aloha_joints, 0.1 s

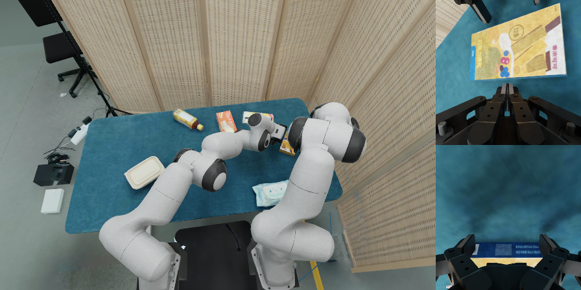R joints -20 39 -16 -109 53 131 0, 532 -526 20, 23 40 -89, -87 49 0, 85. L joints -37 70 -16 -61 -12 163 54, 593 -403 37, 20 -57 -80, -75 43 -50, 2. Camera -134 -22 1136, 54 -2 -84, -6 -100 -2
[-0.643, 1.229, -0.282, -1.065, -0.213, 2.837, 0.936, 0.02, -0.354, 0.687, -0.279, -1.900, 0.933, 2.282, -0.006, 1.00]

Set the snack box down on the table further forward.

[-0.644, 1.229, -0.280, -1.065, -0.213, 2.837, 0.936, 0.00, -0.353, 0.684, -0.277, -1.904, 0.933, 2.278, -0.005, 1.00]
